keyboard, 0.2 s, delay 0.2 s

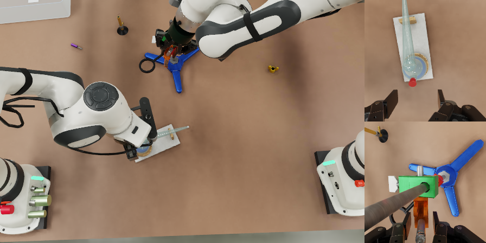R -59 895 572, -36 93 2, 93 36 -10, 38. L -176 939 269, -2 100 -2, 29 -1 -96, 65. Camera 1067, -2 94 34, 100 2 0

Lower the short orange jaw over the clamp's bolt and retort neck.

R> d1 s1 x1
